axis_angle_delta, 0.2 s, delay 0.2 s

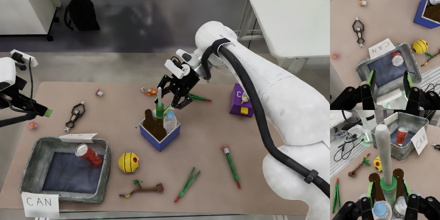R 484 -7 221, -52 68 -51, 79 61 0, 54. L 399 350 349, 19 -29 -94, -51 -85 15, 55. Camera 28 -5 952, 51 -2 -86, -2 -100 0

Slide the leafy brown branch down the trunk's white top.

right position: 0.4 -3.6 2.7; rotation: -0.94 -0.23 -0.25 4.3; gripper: 2.4
left position: 0.0 0.0 0.0; rotation: 0.87 0.20 -0.46 0.1; gripper: 5.5
